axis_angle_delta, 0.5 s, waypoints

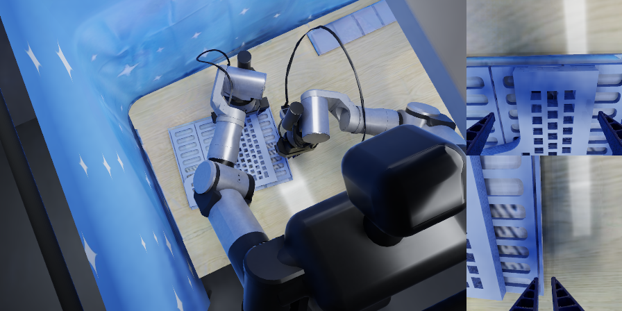R 253 -18 51, -5 15 -99, -14 -98 -14, 15. L 424 72 56, -1 -1 -100, -14 -99 1, 103. Camera 97 248 1373, 17 -8 -98, -42 -91 0

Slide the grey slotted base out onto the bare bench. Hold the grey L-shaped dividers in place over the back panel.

right position: -0.2 0.8 -0.4; gripper: 1.5
left position: 0.1 -0.6 -0.4; rotation: -0.93 -0.06 -0.37 0.2
